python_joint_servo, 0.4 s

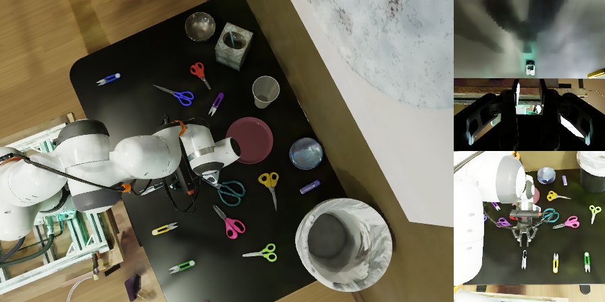R joints -10 48 0 -106 -8 99 -5, 357 -91 51, -82 1 -57, 0 -100 -2, 34. Camera 559 -240 1414, 4 12 -99, 93 -37 -1
arm.servo_j([-0.172, 0.832, 0.009, -1.846, -0.145, 1.722, -0.096])
arm.gripper.move(0.034)

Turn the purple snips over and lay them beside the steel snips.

arm.servo_j([-0.213, 0.572, 0.114, -2.044, -0.030, 2.017, -0.283])
arm.gripper.move(0.058)
